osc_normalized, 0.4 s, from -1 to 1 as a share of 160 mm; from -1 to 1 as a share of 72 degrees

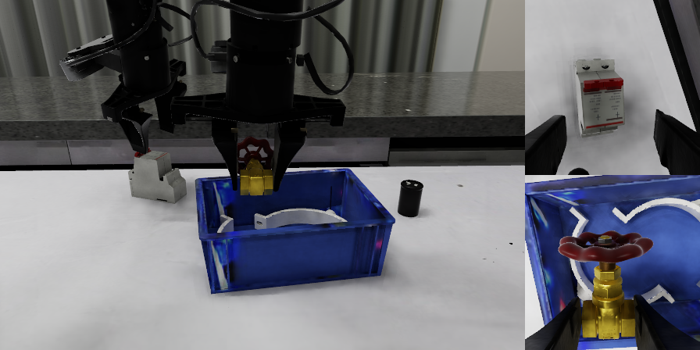R 339 -15 105, 18 5 -98, 7 -100 -4, 32. L 512 131 103, 30 9 -95, 88 -40 24, 59. Camera -11 -19 252, 92 -1 -38, -1 -100 -1

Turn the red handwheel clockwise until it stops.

[-0.003, -0.025, -0.202, -0.003, -0.006, 0.041, 1.00, 0.000, 0.000, 0.000, 0.000, 0.000, 0.000, -0.17]
